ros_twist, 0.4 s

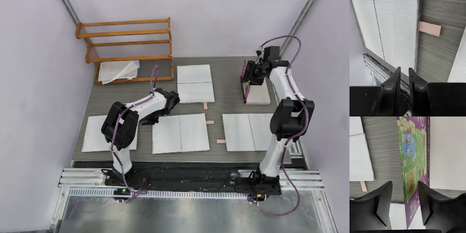R 499 -277 140, 54 23 -81, -3 -96 -29, 39. L 269 250 90, 19 66 -72, 7 -74 -67, 10. Camera -154 23 949, 47 7 -88, 6 -100 -5

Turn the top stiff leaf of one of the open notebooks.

right_twist: {linear: {x: -0.017, y: 0.127, z: -0.108}, angular: {x: -0.51, y: 0.04, z: 0.03}}
right_gripper: {position: 0.039}
left_twist: {linear: {x: 0.000, y: 0.000, z: 0.000}, angular: {x: 0.00, y: 0.00, z: 0.00}}
left_gripper: {position: 0.010}
